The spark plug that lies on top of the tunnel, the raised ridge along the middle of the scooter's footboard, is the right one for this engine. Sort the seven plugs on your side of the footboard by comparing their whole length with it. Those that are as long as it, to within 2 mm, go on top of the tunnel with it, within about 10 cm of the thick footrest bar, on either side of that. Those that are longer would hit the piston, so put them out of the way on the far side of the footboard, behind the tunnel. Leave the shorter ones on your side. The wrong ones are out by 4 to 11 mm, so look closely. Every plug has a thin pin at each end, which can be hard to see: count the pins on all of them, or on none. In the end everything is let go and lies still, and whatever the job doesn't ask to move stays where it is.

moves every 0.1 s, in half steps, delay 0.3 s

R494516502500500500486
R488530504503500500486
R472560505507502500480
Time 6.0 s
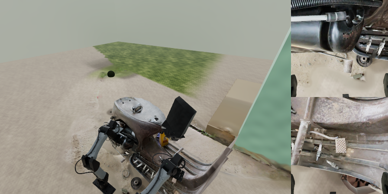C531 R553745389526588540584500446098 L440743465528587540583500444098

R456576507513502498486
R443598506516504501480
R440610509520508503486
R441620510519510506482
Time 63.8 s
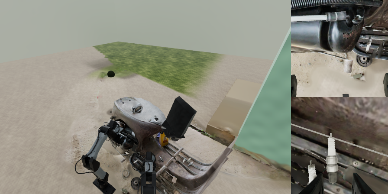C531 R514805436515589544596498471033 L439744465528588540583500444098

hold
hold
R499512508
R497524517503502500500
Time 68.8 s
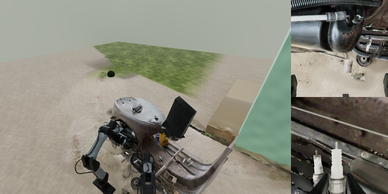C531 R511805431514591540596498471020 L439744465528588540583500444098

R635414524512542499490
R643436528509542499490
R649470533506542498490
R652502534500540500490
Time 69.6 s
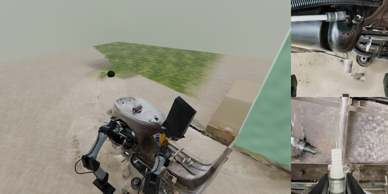C531 R552786435531589535575499434020 L439744465528588540583500444098

R529552513
R518554504
R512556496495502503490
R511556492492502503490
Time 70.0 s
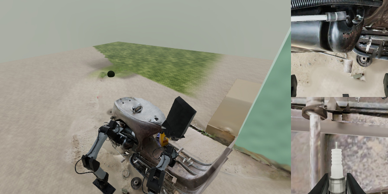C531 R562791439535587535571500429020 L439744465528588540583500444098

R510546493492500503490
R510538493494500505490
R510534493495502503490
R511534495495502503490
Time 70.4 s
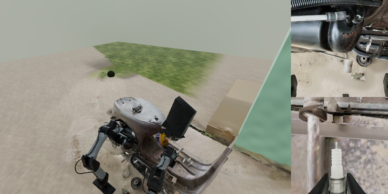C531 R562794439535587535571500429020 L439744465528588540583500444098

R510534493495500503490
R510532493495500503490
R507528493495500503490
R502516499
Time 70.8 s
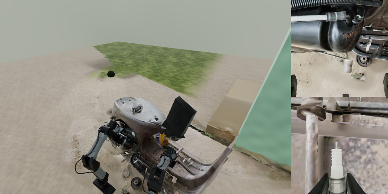C531 R562795439535587535570500429020 L439744465528588540583500444098

R500506503
hold
hold
hold
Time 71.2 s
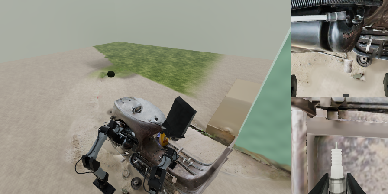C531 R563798438534588533569500428020 L439744465528588540583500444098

hold
R500502500500500500514
R500502500500500500514
R499502498498500501511
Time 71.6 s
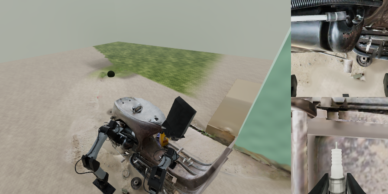C531 R564798438534588533570499428020 L439744465528588540583500444098

hold
hold
hold
R504478509
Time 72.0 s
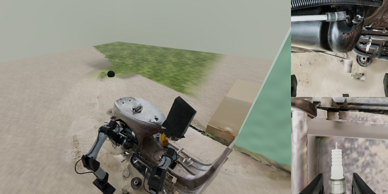C531 R564799438534588533570499428033 L439744465528588540583500444098

R511460519
R506436523
R501418522509500496500
R458418510513500493513
R415422502514500492513
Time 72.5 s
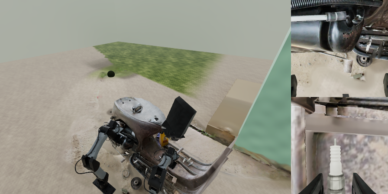C531 R563797437532590529570498429033 L439744465528588540583500444098

R368424498519500492506
R345438490517502493500
R345458486517506493500
R349468485517510493500
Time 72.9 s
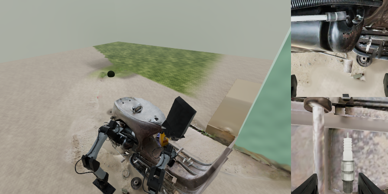C531 R552790438531589532573500432046 L439744465528588540583500444098

R353472487517512493500
R357472492520514493500
R360476494521516492500
R362482496521516492500
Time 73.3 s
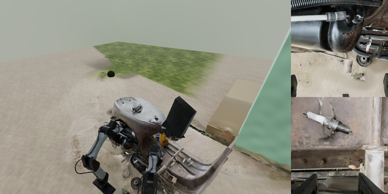C531 R523788437530588538577501436046 L439744465528588540583500444098

R364492506521516492500
R366504520520516493500
R376520547521516495500
R383522567524516495500
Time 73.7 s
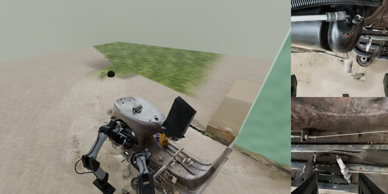C531 R496788436531585543578502438046 L439744465528588540583500444098

R413526575525516497500
R436526575523514498500
R471516563520512498500
R488506553519508499500
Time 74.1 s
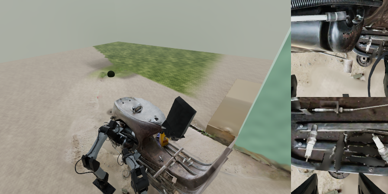C531 R476798443534583544577501437046 L439744465528588540583500444098

R501502543516506498500
R510502542513506498500
R511496532510506497500
R509486526509504496500
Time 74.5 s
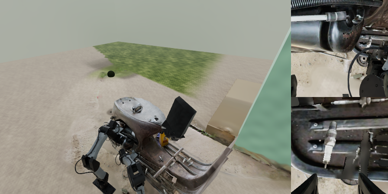C531 R472806449535581546576504435046 L439744465528588540583500444098

R502476523510502497500
R499472523512502496500
R499472523512502496500
R499472523512502496500
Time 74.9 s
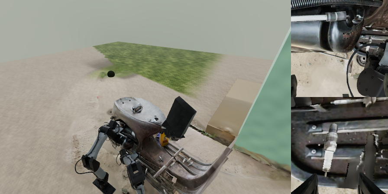C531 R473809450536582545575504434046 L439744465528588540583500444098

R500478517510502497500
R501486509506502498500
R501492504
R500494503
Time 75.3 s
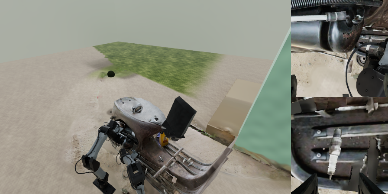C531 R473806453537579548574506433046 L439744465528588540583500444098

hold
hold
hold
hold
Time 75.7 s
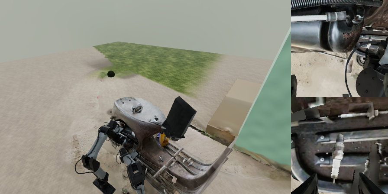C531 R473805454538578549574507433046 L439744465528588540583500444098

R505514506
R510526515
R519544523
R527556527
R525554521494498499500
R519546516494498499500
R510534510496496501500
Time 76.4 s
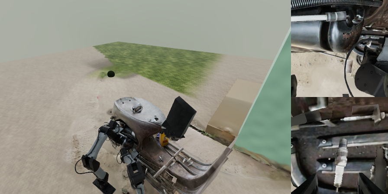C531 R475809458538577551573509432046 L439744465528588540583500444098

R505528506494496502500
R502520503494496502500
R501516502
R497510502
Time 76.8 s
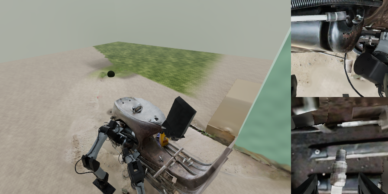C531 R478814460539577550573507432046 L439744465528588540583500444098

R497508502
R497508502
R496508501
R497508502
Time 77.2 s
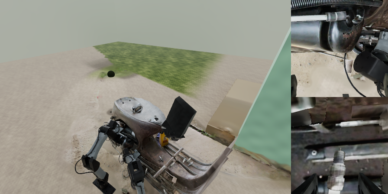C531 R479815460539577549574505433046 L439744465528588540583500444098

R498504501
R498502501
hold
hold
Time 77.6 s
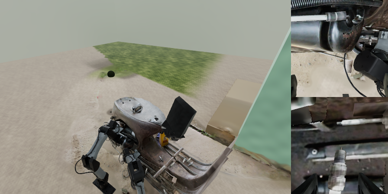C531 R478816460538579549574506433046 L439744465528588540583500444098

hold
R500498500503500500461
R500500500503500500461
R502502496499500498483
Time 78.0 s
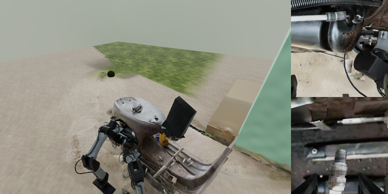C531 R478816460537579549574506433046 L439744465528588540583500444098

R503502493497500500488
R503502493499500498488
R503502493499500498488
R502490499
